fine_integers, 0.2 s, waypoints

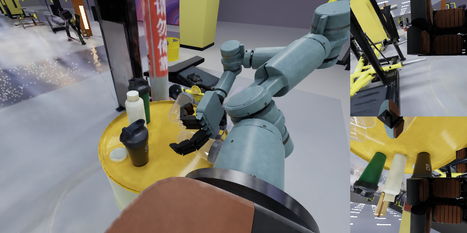R 205 -456 145, 88 -12 -46, -16 -99 -4, 116, tips -77 -52 121, -111 -182 109, -87 -194 105, -14 -82 62, 5 -92 52. L 361 368 -179, 83 32 -46, 31 -95 -9, 147, tips -81 47 121, -118 210 87, -92 222 82, -12 82 61, 8 92 53. Base. Head -61 38. Camera 25 -52 532, 38 -70 -60, -88 -47 0
20460,-45556,14526,26314,-2427,16125,11555,-7655,-5179,12091,-11125,-18207,10905,-8654,-19426,10518,-1411,-8157,6184,540,-9158,5183,36143,36767,-17880,-24749,-3316,-14785,14671,-8084,4689,12076,-11805,21029,8673,-9230,22214,8206,-1215,8242,6077,826,9168,5283,0,0,0,-10721,6552

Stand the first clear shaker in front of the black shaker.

17949,-46758,13609,26896,-2897,13494,11737,-7653,-5179,12090,-11123,-18204,10907,-8604,-19338,10568,-1411,-8147,6159,540,-9157,5181,36161,36749,-17871,-24747,-3315,-14790,14671,-8086,4690,12076,-11805,21029,8672,-9230,22214,8206,-1216,8254,6103,826,9169,5285,1,1,-5,-10722,6552
